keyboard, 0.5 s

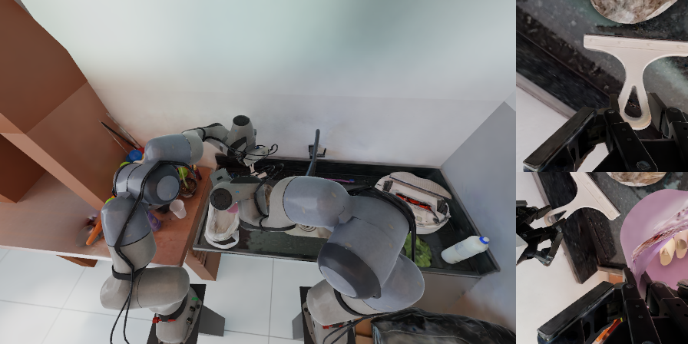R -141 805 569, -3 75 67, -32 62 -71, 10. L -66 887 784, 6 98 18, -85 15 -51, 35. Camera 1058, -2 78 63, 100 3 0

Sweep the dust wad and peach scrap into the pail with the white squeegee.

R> a27 f5 s17 i19 q8 l6 x10 L> x35
